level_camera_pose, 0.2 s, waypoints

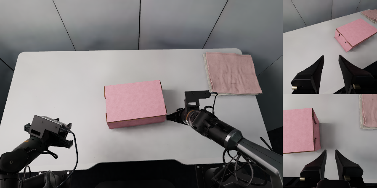R 191 726 243, -3 90 43, 100 0 7, 26. L -256 669 178, 27 68 68, 94 -2 -35, 44. Camera 859, 3 91 41, 100 -3 0
R548681311497590543600500507026 L436667295527568568594498465044

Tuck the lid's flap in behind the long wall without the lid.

L436666295526567570594500465044
